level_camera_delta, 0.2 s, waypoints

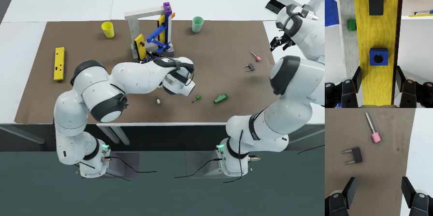R 654 850 734, -1 100 10, 100 0 8, 69. L -112 855 693, -76 1 65, -65 5 -76, 57. Camera 1034, 0 92 40, 100 0 0

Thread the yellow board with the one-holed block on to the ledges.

R500500500500500500501 L499506512496499504460
